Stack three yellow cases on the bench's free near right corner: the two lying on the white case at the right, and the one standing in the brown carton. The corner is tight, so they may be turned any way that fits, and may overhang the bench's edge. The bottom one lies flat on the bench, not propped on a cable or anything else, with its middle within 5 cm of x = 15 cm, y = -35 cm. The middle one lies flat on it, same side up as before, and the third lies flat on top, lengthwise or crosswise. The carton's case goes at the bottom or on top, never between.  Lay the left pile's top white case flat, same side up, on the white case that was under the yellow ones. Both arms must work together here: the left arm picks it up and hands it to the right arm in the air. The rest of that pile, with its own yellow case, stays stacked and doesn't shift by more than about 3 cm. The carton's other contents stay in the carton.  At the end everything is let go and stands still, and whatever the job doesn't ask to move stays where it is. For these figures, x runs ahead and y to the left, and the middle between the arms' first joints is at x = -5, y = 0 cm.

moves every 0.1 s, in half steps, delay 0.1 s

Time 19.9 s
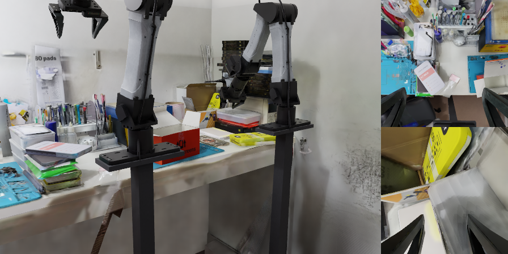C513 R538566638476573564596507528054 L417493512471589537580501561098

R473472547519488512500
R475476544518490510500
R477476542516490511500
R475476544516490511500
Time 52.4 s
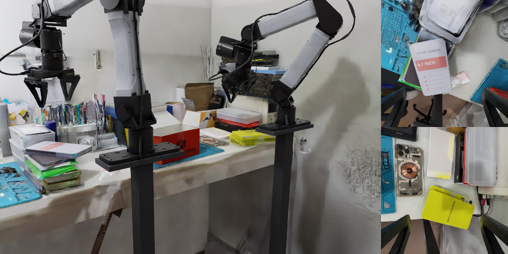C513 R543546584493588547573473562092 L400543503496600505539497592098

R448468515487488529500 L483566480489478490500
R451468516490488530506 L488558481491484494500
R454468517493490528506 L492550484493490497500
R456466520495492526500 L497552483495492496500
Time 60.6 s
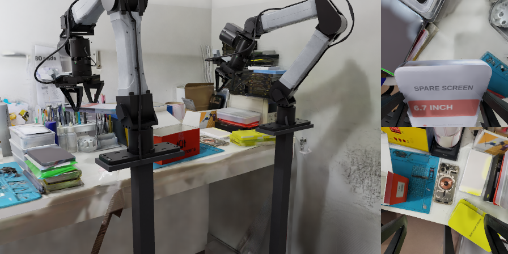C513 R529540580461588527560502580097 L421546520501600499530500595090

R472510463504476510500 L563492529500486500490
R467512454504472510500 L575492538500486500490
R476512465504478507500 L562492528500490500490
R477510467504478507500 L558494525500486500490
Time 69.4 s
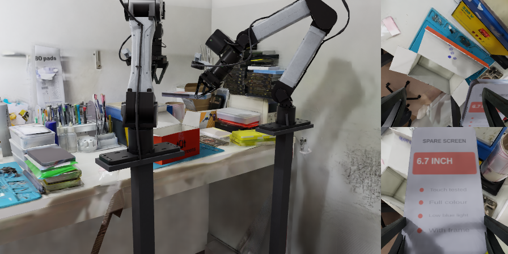C513 R508543569439577518533504594089 L465531553496600500527501596098

R570514565500536493490 L451476455505536511500
R573514565500536493490 L450474458507538512500
R574514563501536494490 L450474461507538512500
R572514559501534494490 L451476459507536512500
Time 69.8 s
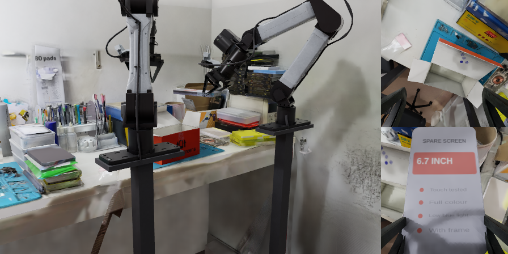C513 R518543581445578530552504586089 L458529547492600502542501591098

R569514558501534494490 L464478473506528510500
R568514561500534493490 L481484484504520507500
R566516558500532493490 L490488492503512505500
R562528555501530494490 L492492491502508503500
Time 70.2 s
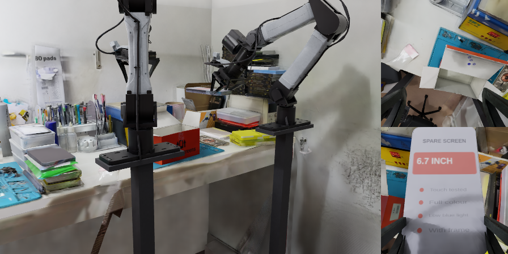C513 R528544592452578540568504573089 L455528544489599505550501586098

R555542555501526494490 L492492491502506503500
R552552557501526494490 L495492491
R534566552502518496490 L495490491
R516572544506512499490 L494490494
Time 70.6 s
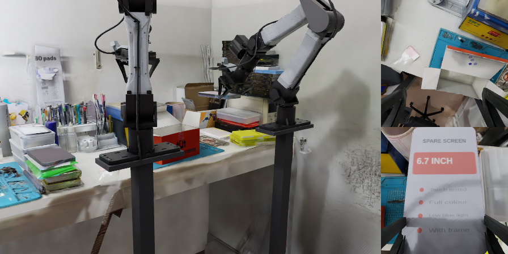C513 R537551601462581545579503561089 L454527544488599505552502585098

R504576540507506500490 L496494498
R494576536509504504490 L499500498
R488572538513502506490
R484568536514500508490
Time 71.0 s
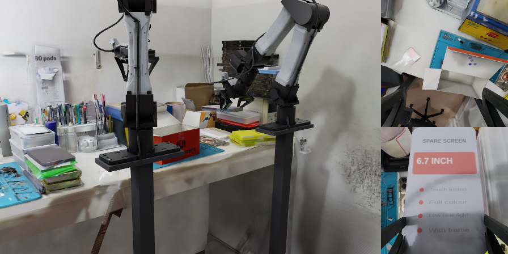C513 R538564603466583544581502559089 L454526543488599507553501585098

R483564537514500508490
R483556537515500509490
R482546535517500508490
R486532530514498508490
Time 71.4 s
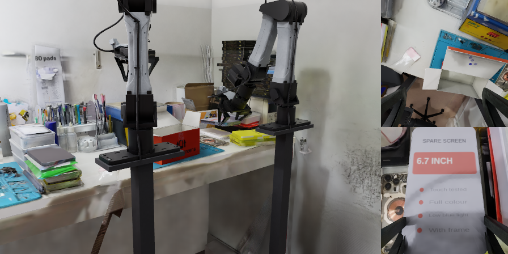C513 R536579607466583544581502559089 L454526543488599506553501585098

R490522525514498508490
R493518519513500506490
R496520512510500505490
R500520504507500503490
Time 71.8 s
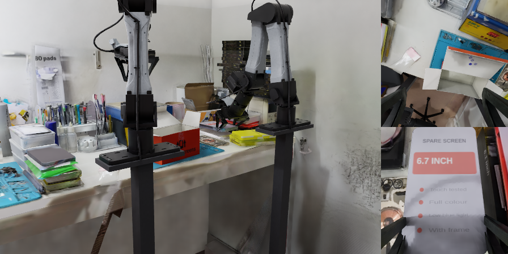C513 R534583609464581547581502559089 L454526543488599506553501585098

R504512502
R504510500
R506512499
R507520496
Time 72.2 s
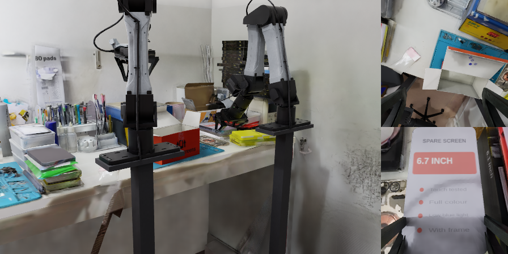C513 R533586611463579549581502559089 L454526543488599506553501585098

R507522493
R507516493
R507508496
R509504495
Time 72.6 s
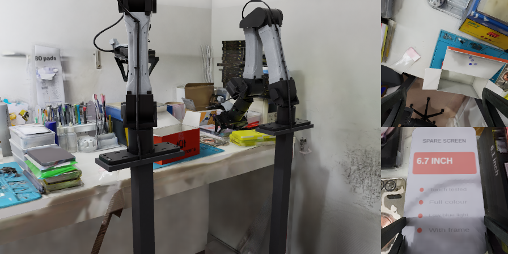C513 R533588611463579549581502559089 L454526543488599506553501585098

R510504494
R509506492
R511506491
R509506492
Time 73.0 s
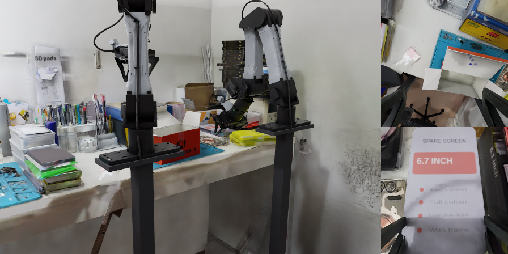C513 R533588611462579549581502559089 L454526543488599506553501585098

R509504495
R505502497
R503502498
hold
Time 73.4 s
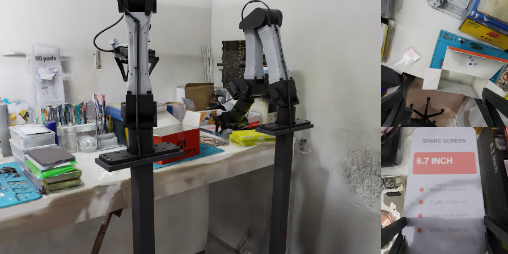C513 R534588610463579549581501559089 L454526543488599506553501585098

hold
hold
R502502499499500498514
R502502499499500498510
R502502499499500498508
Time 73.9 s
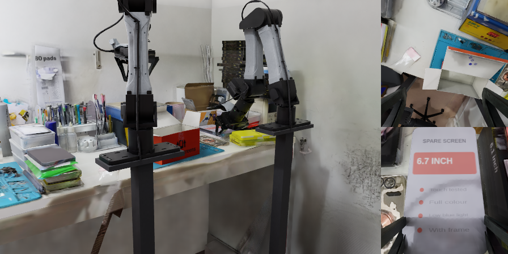C513 R534588610462579549580502559097 L454526543488599506553501585098

hold
hold
hold
R502486499
R502468496
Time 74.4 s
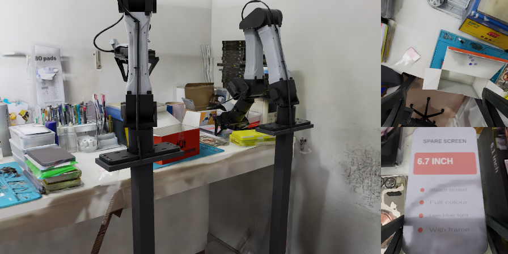C513 R534588610463579549580502559097 L454527543488599506553501585098

R503428493496500498500
R502396492494500494500
R507384477479500485500
R515394460463502471500
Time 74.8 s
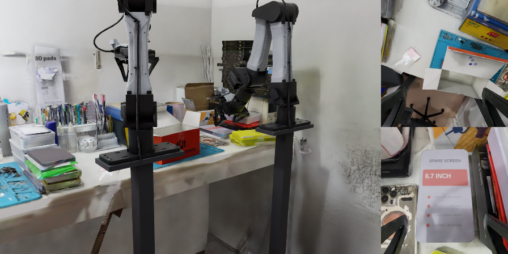C513 R533571612461576551580501559097 L454527543488599506553501585098

R527412437447502460500
R537424416436502453500
R545462421445504461500
R545492432461504470500
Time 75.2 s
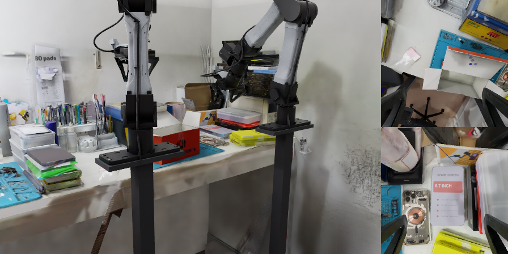C513 R531553610471589537580501560097 L454527543488599506553501585098

R540516443473504479500
R526510463485504488500
R511500479492502495500
R506496487
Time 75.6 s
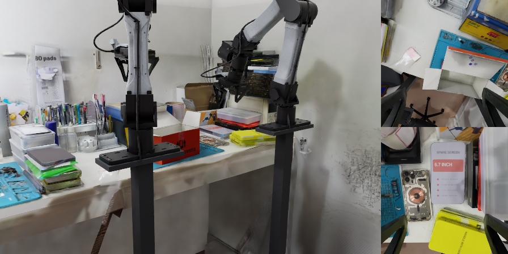C513 R535556605479594527580501560097 L454527543488599506553501585098

R502494492
R498492497
R498492501
R498494504
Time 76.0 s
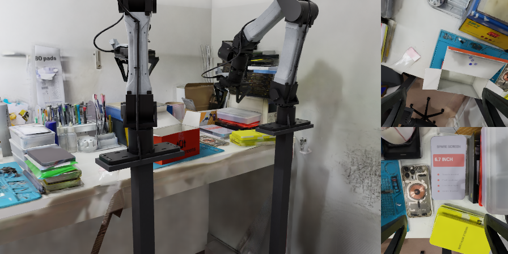C513 R536556603480595525581501559097 L454527543488599506553501585098

R498496504
R498498504
R498498504
R498498504
R498498504
R498498504
R498498504
R498498504
R498498504
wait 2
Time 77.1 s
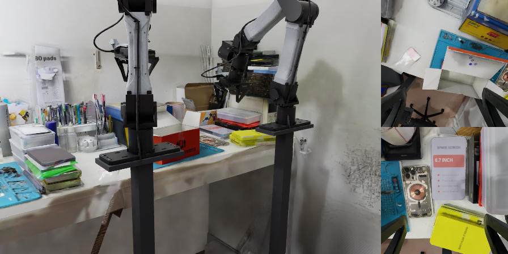C513 R536555603480594526581501559097 L454527543488599506553501585098

hold
hold
hold
hold
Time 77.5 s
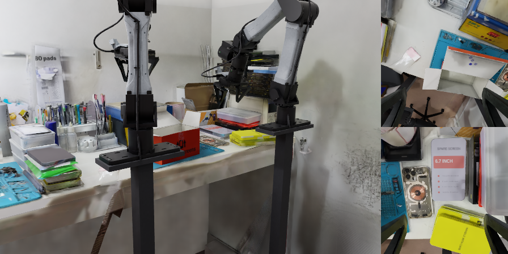C513 R536555603479594526581501559097 L454527543488599506553501585098

hold
hold
hold
hold
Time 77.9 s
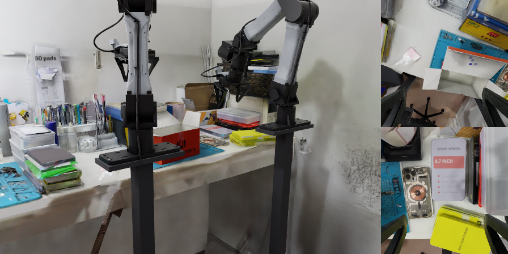C513 R536555603479594526581501559097 L454527543488599506553501585098

hold
hold
hold
hold
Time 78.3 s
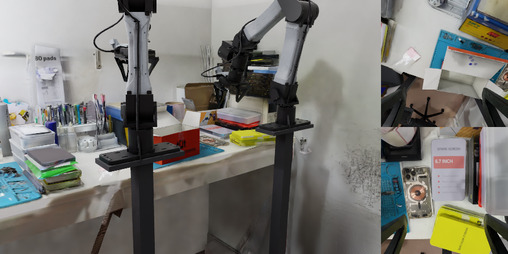C513 R536555603479594526581501559097 L454527543488599506553501585098

done
